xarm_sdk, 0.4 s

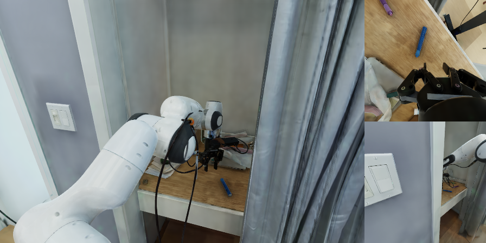R 711 47 81, -22 -9 -97, -87 46 15, 56. Camera -82 -344 761, 74 52 -42, 57 -82 -2
arm.set_servo_cartesian([711.1, 47.5, 81.2, 171.0, -10.6, -116.1])
arm.set_gripper_position(546)

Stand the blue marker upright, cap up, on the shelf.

arm.set_servo_cartesian([715.3, -1.5, 67.4, 176.1, -17.8, -127.9])
arm.set_gripper_position(486)
